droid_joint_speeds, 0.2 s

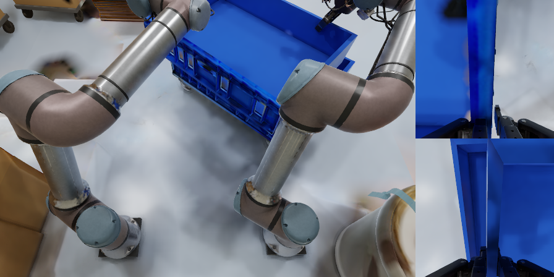R joints 58 -66 60 -88 -68 -76, 702 -472 372, 27 28 -92, -71 70 0, 13. L joints 55 -71 64 -87 -73 -79, 655 119 376, 22 22 -95, -72 70 0, 14. Camera -150 -43 1012, 49 1 -87, -1 -100 -2

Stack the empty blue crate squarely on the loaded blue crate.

[-0.06, 0.11, -0.17, 0.10, 0.00, -0.12, 1.00, -0.08, 0.06, -0.07, 0.05, 0.00, -0.09, 1.00]
